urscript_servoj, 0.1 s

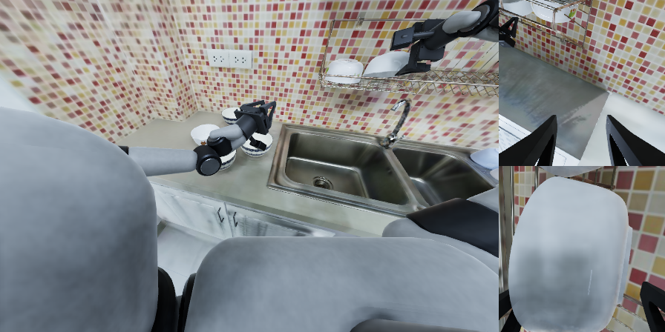R joints 29 139 52 -70 42 -6 -48, 670 -464 352, 78 -7 -62, 62 -5 78, 89. L joints -61 61 -82 -125 -116 42 -16, 495 9 267, 74 -61 29, 66 72 -18, 40. Torso joints 516. Base. Camera 65 61 438, 70 1 -71, 1 -100 0
servoj([0.5027, 2.4186, 0.9053, -1.2182, 0.7402, -0.0971, -0.8396]) # right
rq_move(3) # right
servoj([-1.0579, 1.0630, -1.4283, -2.1803, -2.0265, 0.7321, -0.2815]) # left
rq_move(142) # left
set_torso([0.516])
set_base([0.000, 0.000, 0.0000])

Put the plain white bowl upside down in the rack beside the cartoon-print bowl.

servoj([0.4746, 2.4148, 0.8892, -1.2281, 0.7403, -0.0970, -0.9314]) # right
rq_move(0) # right
rq_move(139) # left
set_base([0.000, 0.000, 0.0002])
